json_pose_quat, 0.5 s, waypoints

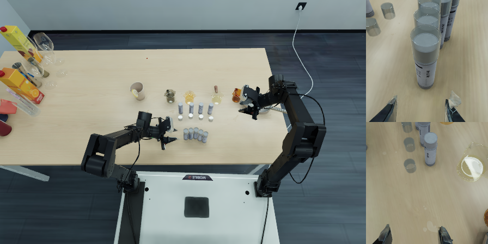R 355 -213 148, 15 65 -75, 97 -25 -2, 43. L 242 108 58, 15 -85 -51, -98 -18 1, 44. Camera -159 45 957, 47 3 -88, 3 -100 -1
{"right": {"position": [0.355, -0.213, 0.148], "rotation": [0.225, -0.740, -0.571, -0.277], "gripper": 0.043}, "left": {"position": [0.242, 0.108, 0.058], "rotation": [0.319, 0.669, -0.554, 0.378], "gripper": 0.044}}

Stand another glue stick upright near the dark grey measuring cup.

{"right": {"position": [0.356, -0.161, 0.152], "rotation": [0.225, -0.725, -0.598, -0.257], "gripper": 0.044}, "left": {"position": [0.247, 0.075, 0.049], "rotation": [0.325, 0.669, -0.553, 0.376], "gripper": 0.045}}
